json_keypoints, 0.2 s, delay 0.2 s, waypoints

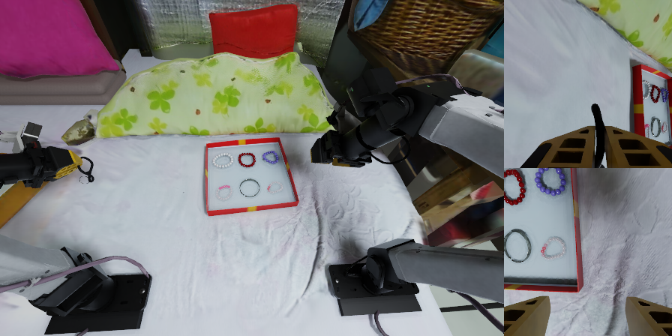R 250 -219 162, 32 25 -91, 3 -97 -25, 51. L 270 407 149, 61 -53 -59, 8 -70 71, 5. Camera -75 -1 556, 61 -6 -79, -5 -100 3
{"right": {"points": [211.6, -248.9, 271.9, 248.9, -185.2, 170.9, 251.1, -253.5, 153.4]}, "left": {"points": [197.4, 470.0, 220.0, 271.5, 398.0, 157.6, 269.4, 415.3, 140.1]}}

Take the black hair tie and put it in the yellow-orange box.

{"right": {"points": [226.3, -304.6, 276.6, 261.4, -249.3, 169.1, 262.9, -324.7, 157.9]}, "left": {"points": [193.7, 534.1, 225.8, 273.6, 477.7, 155.6, 269.4, 491.9, 142.2]}}
